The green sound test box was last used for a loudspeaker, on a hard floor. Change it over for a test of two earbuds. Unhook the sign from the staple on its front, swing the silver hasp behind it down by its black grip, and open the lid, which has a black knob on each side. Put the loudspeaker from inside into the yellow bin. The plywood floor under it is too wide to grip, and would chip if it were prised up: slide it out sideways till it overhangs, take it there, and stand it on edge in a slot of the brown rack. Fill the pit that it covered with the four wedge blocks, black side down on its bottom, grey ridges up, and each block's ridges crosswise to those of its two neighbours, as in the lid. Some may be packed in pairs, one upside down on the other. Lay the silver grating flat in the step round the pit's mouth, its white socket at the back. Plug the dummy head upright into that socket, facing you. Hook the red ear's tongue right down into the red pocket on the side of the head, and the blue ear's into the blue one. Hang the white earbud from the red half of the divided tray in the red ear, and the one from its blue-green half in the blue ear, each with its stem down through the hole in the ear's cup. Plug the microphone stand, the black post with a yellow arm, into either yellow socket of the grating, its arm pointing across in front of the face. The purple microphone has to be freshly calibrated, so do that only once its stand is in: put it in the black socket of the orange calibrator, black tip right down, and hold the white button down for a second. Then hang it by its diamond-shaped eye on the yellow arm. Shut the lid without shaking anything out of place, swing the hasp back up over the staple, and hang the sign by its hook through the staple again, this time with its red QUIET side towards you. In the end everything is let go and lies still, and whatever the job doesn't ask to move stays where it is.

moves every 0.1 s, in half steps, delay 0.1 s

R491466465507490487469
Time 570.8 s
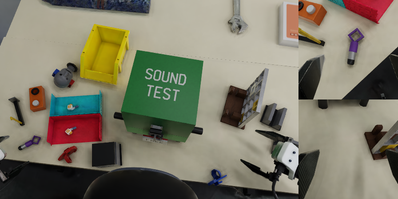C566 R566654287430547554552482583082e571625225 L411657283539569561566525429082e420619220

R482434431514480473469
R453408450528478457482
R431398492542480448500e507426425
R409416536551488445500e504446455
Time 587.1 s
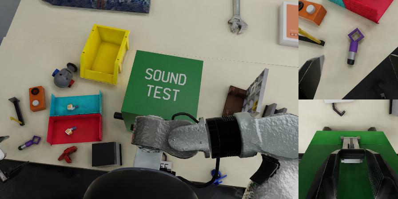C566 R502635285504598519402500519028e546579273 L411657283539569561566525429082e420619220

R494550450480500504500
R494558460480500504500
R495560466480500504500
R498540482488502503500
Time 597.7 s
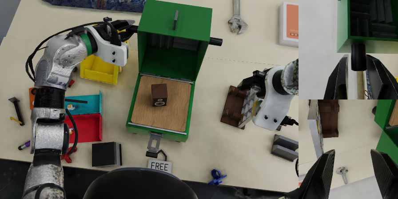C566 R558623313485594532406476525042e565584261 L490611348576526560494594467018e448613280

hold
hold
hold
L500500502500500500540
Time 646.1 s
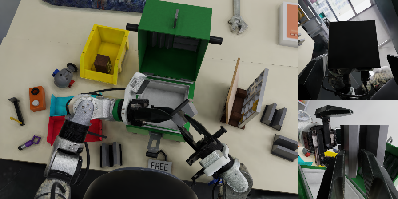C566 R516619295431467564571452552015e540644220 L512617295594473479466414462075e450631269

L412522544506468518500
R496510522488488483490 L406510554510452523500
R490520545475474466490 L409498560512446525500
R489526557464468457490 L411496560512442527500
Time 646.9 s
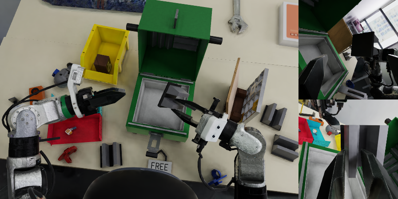C566 R513624306413511548536448577015e555637239 L482621313595501532518416448075e433629259

R502526540452490452490 L402490555511438529500
R505524536453494450490 L402490551509438529500
R509522533453498448490 L402486549507438530500
R512518527455504448490 L431492532504458520500
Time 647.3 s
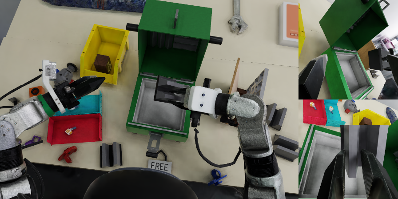C566 R511628312418548532514463592015e560625255 L467620321577514563549425456075e429628254

R516518525455508446490 L461494515503478510500
R520518520457514444490e483404560 L482500506500492504500
R522518518459518443490e475402554 L486504501498494504500
R525528516463524443490 L488504501e506506501
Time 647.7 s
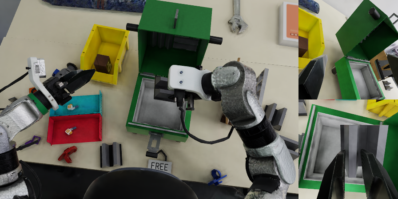C566 R512631315441579517506484598015e557610268 L462619324568516572558429461075e428628253

R525536514467526445490 L488504501e508506503
R528544520478524454490 L492504501
R530546525489524463490 L494504501
R522526522498516480490e481484510 L498504500
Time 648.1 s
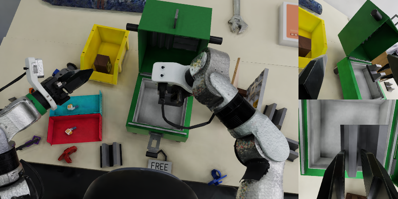C566 R515640315470595503513501599015e550601274 L460619324566517573560429462075e429628253

R516498521505510492490e494480505
R507482515506506501490
R499480512504504504490
R501478516506504501490
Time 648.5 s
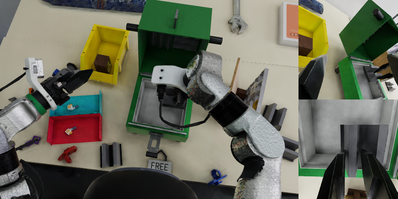C566 R517645316477597502517502599015e548600275 L460619324566518573561430463075e429628253

R501478516506504501490
R499482512506502501490
R497488506
R498492504
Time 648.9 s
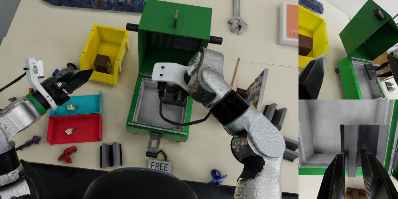C566 R517643317477597504518500598015e548599275 L460619324566518573560430463075e429629253

R500496504
hold
hold
hold
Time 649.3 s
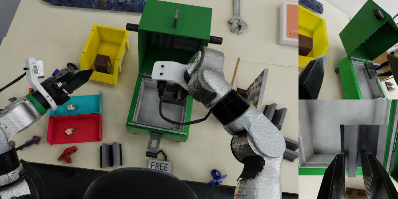C566 R517642318476597505518500598015e548599275 L460619324566518573560430463075e429629253

hold
R495504494498502500490
R489510491
R491520491
R493528493
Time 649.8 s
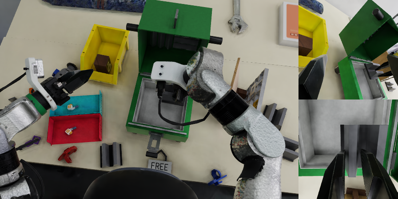C566 R517642317476597505519499598015e547599275 L460619324566518573560430463075e429629253

R500536496e504504498
R500538496e504504498
R501532492
R504528498
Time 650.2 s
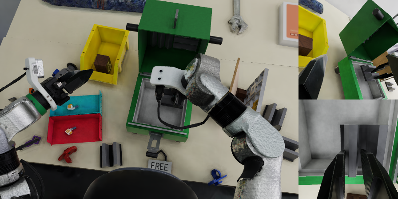C566 R516647317476597506519499598015e548601275 L460619324566518573560430463075e429629253

R508528499
R508528499
R504526498
R504524498
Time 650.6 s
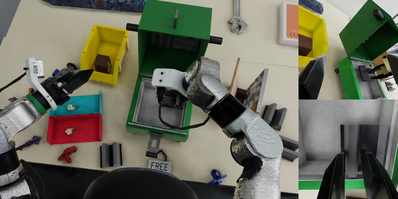C566 R517650318476597506519499598015e548602275 L460619324566518573560430463075e429629253

R502526498
R502526498
R502520498
R504514498
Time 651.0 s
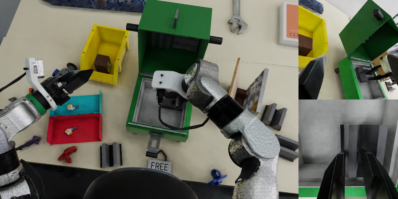C566 R517653318476597505519500598015e547603275 L460619324566518573560430463075e429629253

R504510496e502494500
R504510496e502494500
R502508496
R500506496
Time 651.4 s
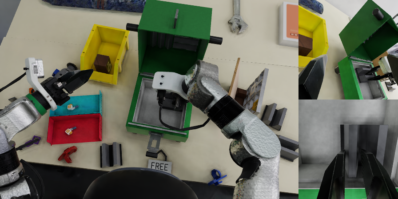C566 R518654318476597505519500598015e548603275 L460619324566518573560430463075e429629253

R500504498
R500504498
hold
hold
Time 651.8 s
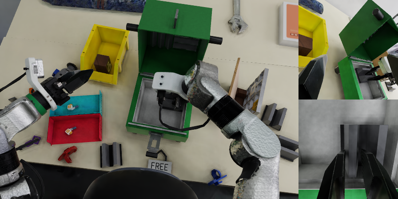C566 R518654318476597505519500598015e548603275 L460619324566518573560430463075e429629253

R502502498498500500514
R502502498498500500507
hold
hold
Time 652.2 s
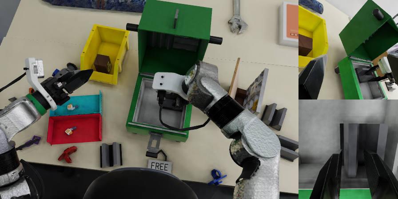C566 R518655318477597505519500598023e548603275 L460619324566518573560430463075e429629253

hold
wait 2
R506472499
R512444497
R528426481498498496500
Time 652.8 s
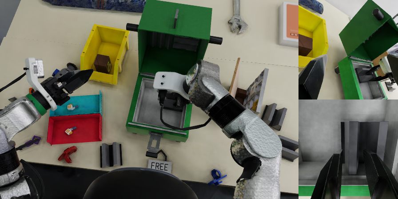C566 R519652318477597504519500598022e549602274 L460619324566518573560430463075e429629253

R539426462493496493500
R558450433489494487500
R568474412484492483500
R578494405484492479500e564458446
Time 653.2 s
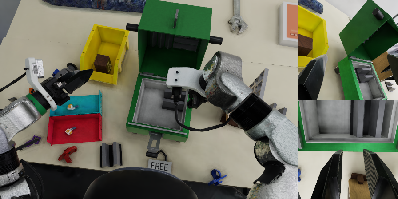C566 R529641310482598501519503598022e557593270 L460619324566518573560430463075e429629253

R580504405484494479500e555460441
R591514420484500479500
R600524431486504479500
R610524448490508479500
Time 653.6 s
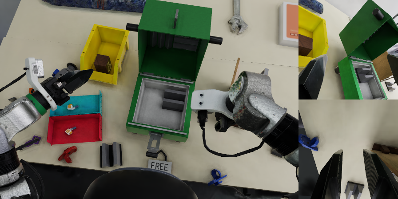C566 R545640295494599492520509598022e567587260 L460619324566518573560430463075e429629253

R619524457492510479500
R619522463494510478500
R623518463496510478500
R624526467498508476500
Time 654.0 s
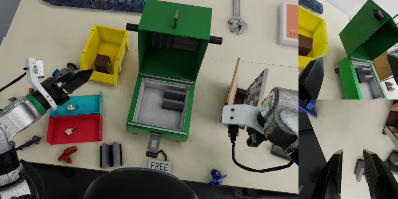C566 R566644287505599487528511595022e573587250 L460619324566518573560430463075e429629253

R624534473500506474500
R620546497506510471500
R620550518511518469500
R582534517508514477500
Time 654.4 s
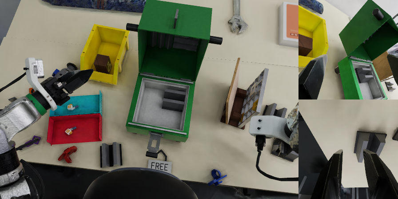C566 R586650284518598488534505594022e575588245 L460619324566518573560430463075e429629253

R545514506503508488500
R520502498501504494500
R512502497
R510502495
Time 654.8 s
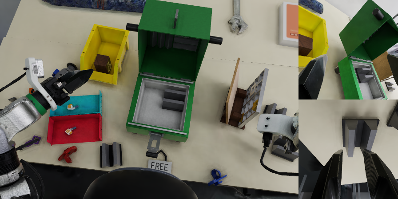C566 R593653286524597490538500592022e575590248 L460619324566518573560430463075e429629253

R509502493
R508502495
R506500497
R504500498
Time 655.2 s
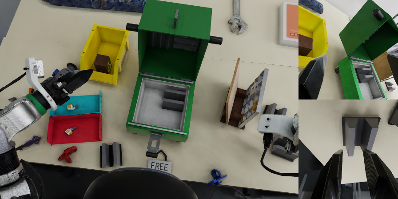C566 R594653286525596490539500592022e575590248 L460619324566518573560430463075e429629253

hold
hold
hold
R504516498
R508530495
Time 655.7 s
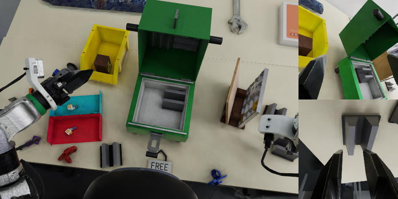C566 R595654285525596490539500592022e575591248 L460619324566518573560430463075e429629253

R508530497
R502524500
R502522500
R502520500
